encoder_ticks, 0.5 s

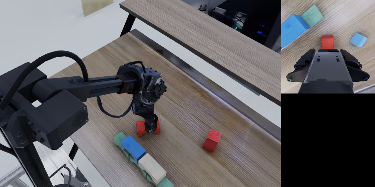R joints 6 9 30 1 53 -137, 279 38 58, 0 0 -100, 59 80 0, 55. Camera 38 -180 589, 43 43 -79, 71 -70 0
2117,2146,2386,2056,2649,484,55

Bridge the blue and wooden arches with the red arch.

2119,2197,2407,2049,2578,482,56
